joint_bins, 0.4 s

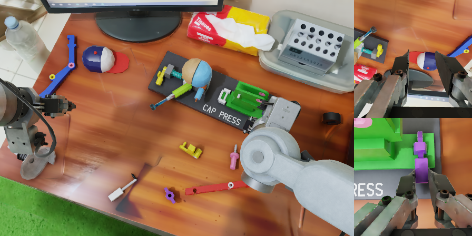R joints 26 55 -84 101 135 2 61, 542 -121 38, 50 -5 -87, -11 -99 -1, 14. L joints 122 3 -94 -130 22 -30 67, 385 292 208, 37 -8 -93, -19 97 -16, 30. Camera 240 4 842, 29 10 -95, 32 -95 0

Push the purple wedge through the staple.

128 129 129 124 129 125 126 0 128 128 128 128 128 128 128 86
